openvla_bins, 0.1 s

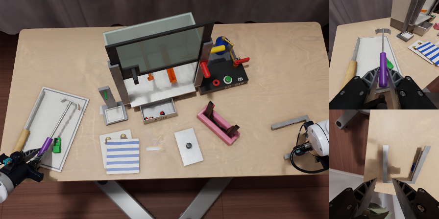R 462 123 923, 25 24 94, -28 -91 31, 36. L -394 139 939, 31 -42 85, 91 40 -13, 18. Camera 990, 0 -32 -95

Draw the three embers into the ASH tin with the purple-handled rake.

128 128 128 128 128 128 111 119 124 132 129 125 121 0
